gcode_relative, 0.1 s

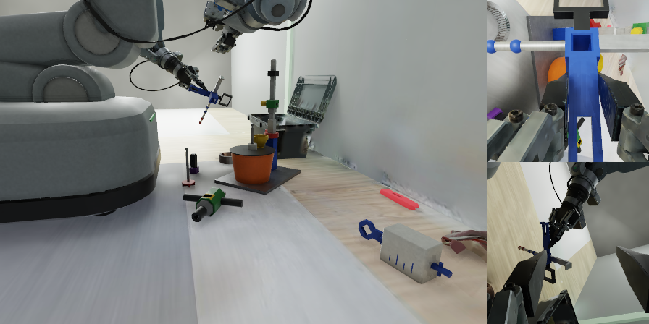R 226 -13 434, -28 94 -18, 25 25 93, 59. L 217 272 279, 63 -52 -57, 35 -46 82, 22. Camera 107 -903 331, 21 94 -27, 98 -22 0

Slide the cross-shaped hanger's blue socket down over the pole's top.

T1 G91 G1 X0.0 Y0.0 Z0.0 A0.0 B0.0 C0.0 S59.8
T2 G91 G1 X-6.3 Y-20.0 Z16.9 A-5.7 B-0.5 C-1.2 S0.0
